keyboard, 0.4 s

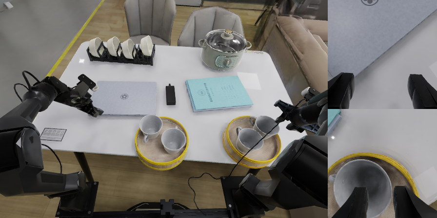R 447 535 346, 6 92 38, 76 20 -61, 24. L -272 572 441, 26 88 39, 74 7 -66, 54. Camera 695, 1 80 60, 100 -2 0

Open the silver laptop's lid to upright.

R> a1 r20 w1 L> a60 f55 w16 k4 e2 l1
